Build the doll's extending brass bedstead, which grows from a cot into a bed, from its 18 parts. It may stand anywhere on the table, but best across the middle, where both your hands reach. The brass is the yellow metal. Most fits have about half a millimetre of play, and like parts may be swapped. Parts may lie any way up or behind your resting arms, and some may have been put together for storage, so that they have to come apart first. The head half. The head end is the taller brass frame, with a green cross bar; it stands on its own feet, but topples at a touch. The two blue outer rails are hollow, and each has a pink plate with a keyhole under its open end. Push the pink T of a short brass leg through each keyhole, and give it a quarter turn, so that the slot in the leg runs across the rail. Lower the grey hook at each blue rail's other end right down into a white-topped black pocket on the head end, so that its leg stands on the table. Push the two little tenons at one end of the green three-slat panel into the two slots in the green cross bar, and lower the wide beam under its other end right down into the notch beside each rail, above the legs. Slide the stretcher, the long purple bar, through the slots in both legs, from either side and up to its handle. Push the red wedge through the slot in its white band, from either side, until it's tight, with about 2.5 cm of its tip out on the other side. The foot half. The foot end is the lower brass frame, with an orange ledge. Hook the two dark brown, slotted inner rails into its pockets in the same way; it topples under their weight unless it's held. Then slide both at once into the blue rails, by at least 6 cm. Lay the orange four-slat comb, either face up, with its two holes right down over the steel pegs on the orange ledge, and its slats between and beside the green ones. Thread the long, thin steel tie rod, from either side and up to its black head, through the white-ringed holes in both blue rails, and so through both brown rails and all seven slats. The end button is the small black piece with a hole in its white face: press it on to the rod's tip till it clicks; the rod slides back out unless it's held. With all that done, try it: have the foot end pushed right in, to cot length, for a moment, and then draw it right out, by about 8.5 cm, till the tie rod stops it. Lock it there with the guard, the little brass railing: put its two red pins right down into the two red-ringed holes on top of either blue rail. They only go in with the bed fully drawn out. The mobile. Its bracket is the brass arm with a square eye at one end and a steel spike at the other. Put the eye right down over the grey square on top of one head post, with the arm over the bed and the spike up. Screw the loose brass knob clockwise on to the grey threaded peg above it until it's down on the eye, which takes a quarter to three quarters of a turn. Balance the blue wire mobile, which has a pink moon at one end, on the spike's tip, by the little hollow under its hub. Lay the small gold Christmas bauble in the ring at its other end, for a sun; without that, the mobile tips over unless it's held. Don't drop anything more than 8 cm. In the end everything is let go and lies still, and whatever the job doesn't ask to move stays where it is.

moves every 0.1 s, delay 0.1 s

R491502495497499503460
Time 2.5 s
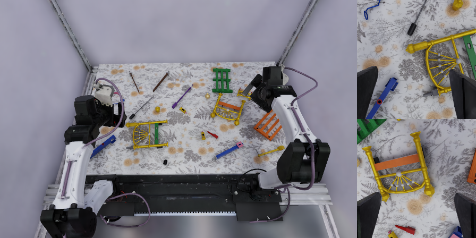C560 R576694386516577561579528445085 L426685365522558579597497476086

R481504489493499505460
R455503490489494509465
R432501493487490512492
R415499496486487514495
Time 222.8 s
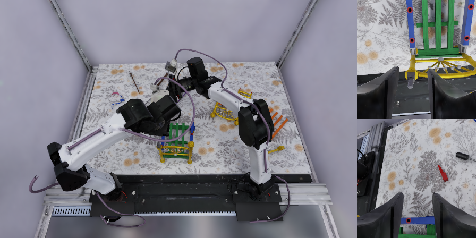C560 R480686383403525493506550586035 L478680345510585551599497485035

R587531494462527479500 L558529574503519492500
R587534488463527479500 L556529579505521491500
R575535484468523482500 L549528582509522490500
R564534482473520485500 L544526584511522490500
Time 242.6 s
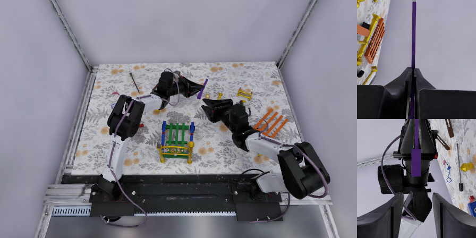C560 R520693383457524587498596473035 L522700412591513539501404529004

R492496524 L500504501
R493487523504500502500 L500502501
R493481521506500503500
R493481518506500503500
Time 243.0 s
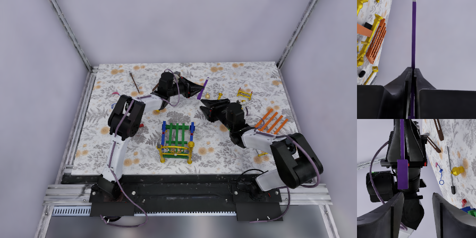C560 R518696387457527586499595470035 L522701412591514539502405530004

R492485518505500502500
R492488517504500502500
R492487516505500502500
R492487514505500502500
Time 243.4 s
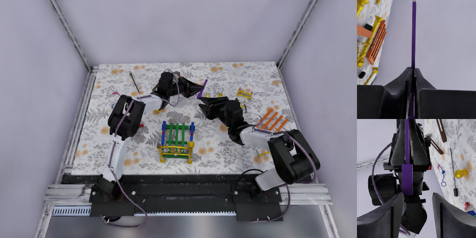C560 R517697389457527586500595470035 L522701413590514541501405530004

R493487514504500502500 L501499499
R494487513504500502500 L502498497
R495487512504500502500 L503498497
R495487511504500502500 L503498496
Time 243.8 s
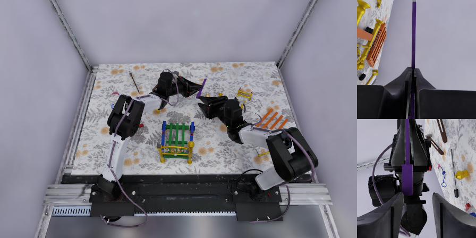C560 R517697390457527586499595470035 L521701414590514542501405530004

R495487511504500502500 L504498496
R495487511504500502500 L504498496
R495487511504500502500 L503498496
R496487510504500502500 L504498496
R498487507504501502500 L505497494501503499497
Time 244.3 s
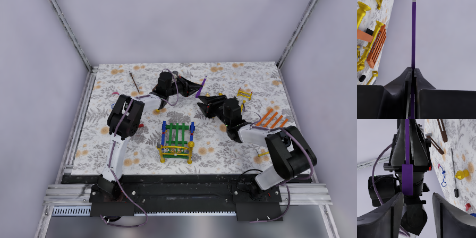C560 R515697391455527585500595470035 L520701415589515543501405530004

R500487506504502502500 L505497493501503499497
R501488505504502502500 L505497493501503499497
R502497501 L498498502
R503505497 L490499511501496500497
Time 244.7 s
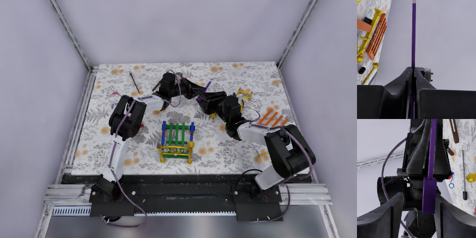C560 R515692393456522587498597475035 L525701410592513536502405530004

R502506497 L490500511500496500497
R502506497 L492500510500496500497
R502506497 L492500510500496500497
R502506497 L493501509500497501497
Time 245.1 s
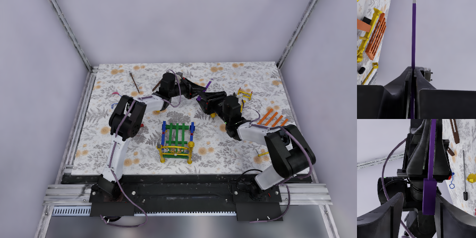C560 R515692393456521587497597475035 L523701411592513537502404529004

R501506496 L496501506
R501507496 L499501503
R500507496 L502501500
R500504497 L503500499
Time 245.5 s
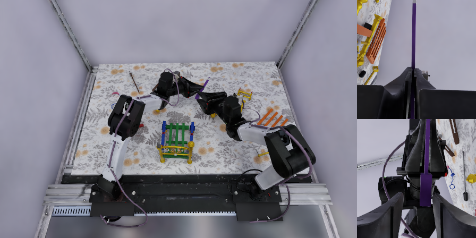C560 R515693393457522587497597474035 L522701412591513539502404529004

R500502498 L503500498
L503500498
L502499499
L501498500
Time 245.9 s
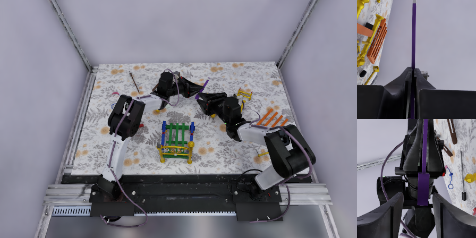C560 R515693393457522587498597474035 L522701412591514539502405530004

L501498500
L501497500
L501497501
L500497501
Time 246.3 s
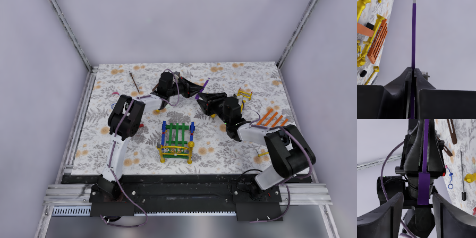C560 R515694393457523587498596474035 L522701413591515539502405530004

R499500499500499500464 L500498501
R499500500500499500464
R499500500500499500476
R499498501501500500489
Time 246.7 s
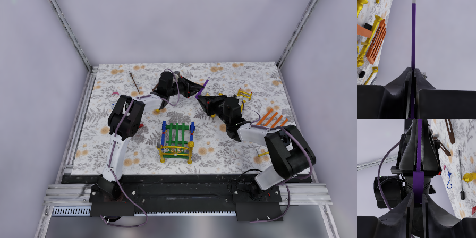C560 R515694392457524587498596473011 L522701413591514539502405530003

R500498501501500500489
R500498501501500500489
R500498501
R500498501
R500498501
R500498501
R499498501
R499498501
R500498501
R500498501
R500498501
R500498501
hold
R500498501
R500498501
L500501499500500500514
L500501499500500500513
L500501499500500500512
hold
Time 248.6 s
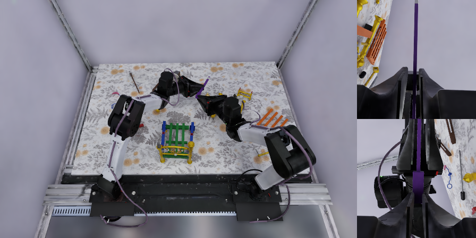C560 R515694392456523587498597474011 L522701413591514539502404529015

hold
hold
hold
hold
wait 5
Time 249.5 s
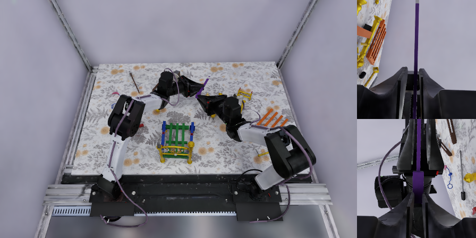C560 R515693392456523587498597474011 L522700413591513540502404528015

hold
hold
hold
hold
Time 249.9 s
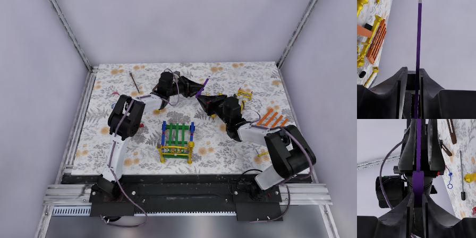C560 R515694392456523587498597474011 L522701413591514539502404529015

R507509497498499492490 L497498499
R514518494497498483490 L495497497501501499500
R532521492499497471490 L486500492501501501500
R546517491502496461490 L479500487501502503500
R553514491503492455490 L476514483502507513500
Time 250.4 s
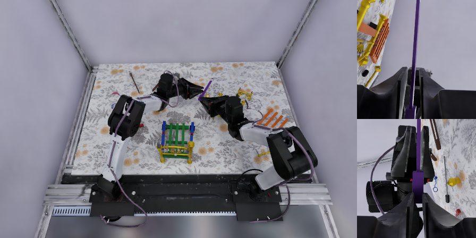C560 R523698392461532586516595472011 L520707410591518538504406533015

R554517491502489452490 L474519484506511521500
R548523488499484451490 L478519485510518526500
R545529484496480450490 L482522482511524529500
R541530478494476451490 L483518477511530527500
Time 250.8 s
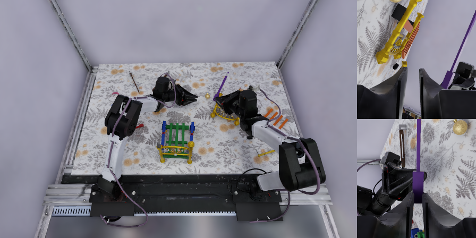C560 R542702392471546584560577478012 L513718406588538528531409527015

R539527475493472453490 L480518472510534526500
R536523471493468456490 L473522462505536523500
R534521469493465459490 L467527454501538522500
R530520466492461462490 L463521446497539517500
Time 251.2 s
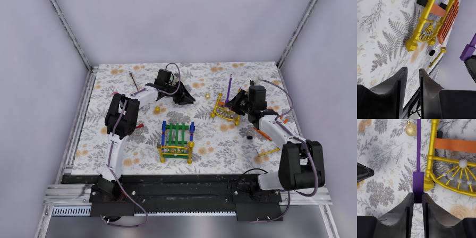C560 R553707387473560575586549491012 L509720402584553511553415507015

R526519465492459465490 L462509442496540513500
R521517465492455469490 L466494448496536507500
R518518464492453472490 L471484456497532502500
R513520464492451477490 L480482468497522499500
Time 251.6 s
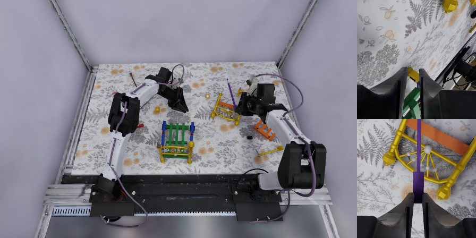C560 R564709380469573561594518528012 L500722391575564484562423485015

R509520464492450481490 L486484478497515497500
R503518466494448486490 L491489484495508497500
R499515468496447490490 L495489489495505497500
R493514471499446494490 L497489493496503497500
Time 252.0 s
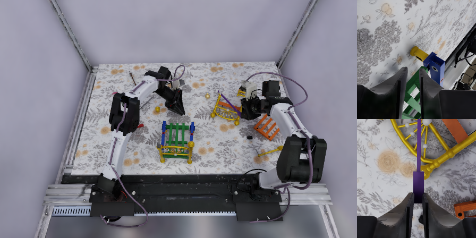C560 R568712375458581542575504566011 L498722388573564478561423480015

R489513473501446498490 L499489494496502497500
R484515477504446503490 L499489495496502496500
R480517481506447507490 L499489495496502496500
R478528487509451510490 L499490495497502497500
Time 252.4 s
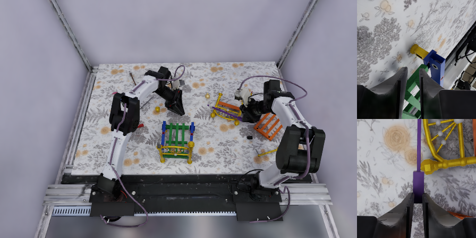C560 R568717373445580523536498593012 L498720388574563476559422480015

R475538491511456512490 L499493495497501498500
R475546483504467513490 L499497496
R475550472497477513490 L500499497
R479539469493487510490
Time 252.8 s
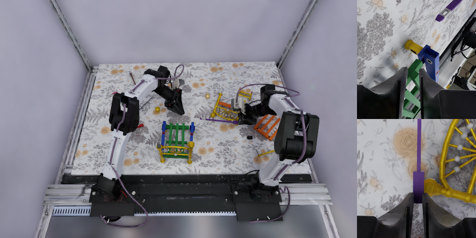C560 R565728373435576511508493599012 L498719386575561474558421481015

R483523473493492508490
R486509481495496507490
R487504483495497507490
R488504481494498507490
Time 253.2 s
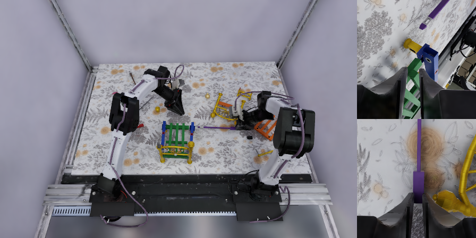C560 R564732371434575507503493600011 L498719386575561474558421482015

R488504480493498507490
R488505480492499507490
R489504481493499506490
R492504484493500504490
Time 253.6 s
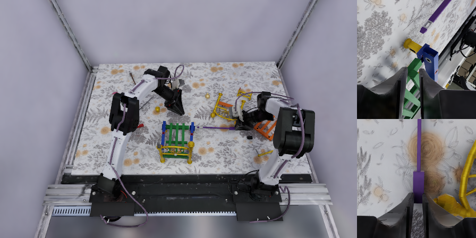C560 R562733370431572506502494600012 L498719386575561474558421482015

R495503488494500502490
R498501494497500501490
R499500497
R500500499
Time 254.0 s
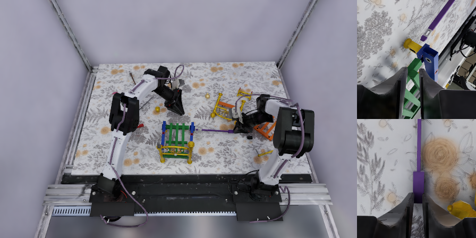C560 R561733367429571503503498600012 L498719386575561474558421482015

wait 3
R501500499498501498490
R502500498497502496490
R500496497497502494490
R498493497498502492490
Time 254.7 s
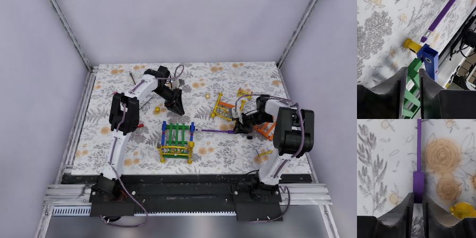C560 R560733366429571502503500600012 L498719386575561474558421482015

R498492498499501492490
R499491499501501493490
R502492501502501494490
R504494501502502495490
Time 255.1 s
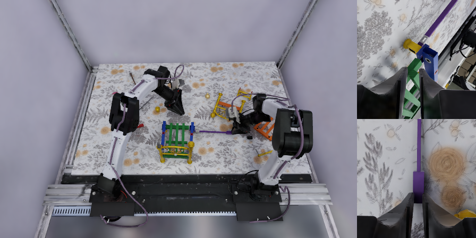C560 R558732365431573500503502600012 L498719386575561474558421482015

R505496502502501495490
R505496502502501495490
R506495504503501495490
R505495504503501495490
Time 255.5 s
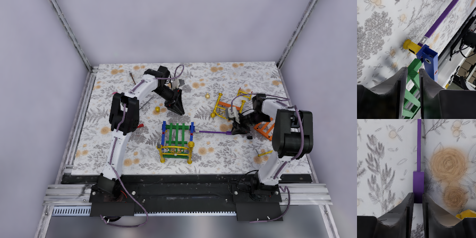C560 R558732365432574500503503600012 L498719386575561474558421482015

R505495504503501496490
R503497503502500497490
R502500502
R501501502
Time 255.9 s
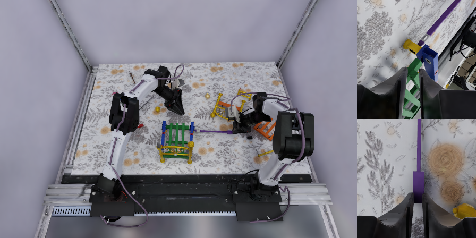C560 R559731365435576502504501600012 L498719386575561474558421482015

R500501502
R500500502
R500500502
R500500502
R500500502
R500500502
R500500502
R500500502
R500500502
R499500502
R499500502
R499500503
R498500503
R498500503
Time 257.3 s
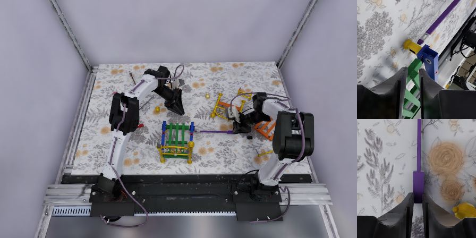C560 R560731365435576502504501600012 L498719387575561474558421482015

R498499502
R499499501
hold
hold
